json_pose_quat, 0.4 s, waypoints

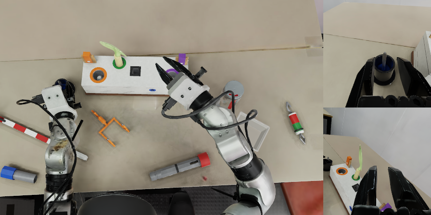R 374 -53 275, 74 67 -5, 63 -68 38, 17. L 396 230 67, 90 27 -35, 29 -96 1, 34. Camera 79 -54 924, 29 0 -96, 1 -100 0
{"right": {"position": [0.374, -0.053, 0.275], "rotation": [0.116, -0.614, -0.385, -0.679], "gripper": 0.017}, "left": {"position": [0.396, 0.230, 0.067], "rotation": [0.078, -0.814, -0.123, -0.563], "gripper": 0.034}}

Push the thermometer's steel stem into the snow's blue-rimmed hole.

{"right": {"position": [0.375, -0.053, 0.275], "gripper": 0.018}, "left": {"position": [0.409, 0.236, 0.060], "rotation": [0.079, -0.814, -0.122, -0.563], "gripper": 0.029}}
